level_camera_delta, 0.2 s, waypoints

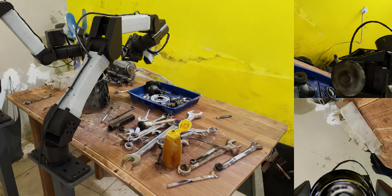R -92 255 1110, -65 46 61, -17 70 -70, 57. L -205 234 1122, 95 -9 29, 12 -77 -63, 76. Camera 463, 0 39 92, 100 -1 0

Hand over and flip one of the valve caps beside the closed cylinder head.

R484454492508497510489 L526484472488519484501
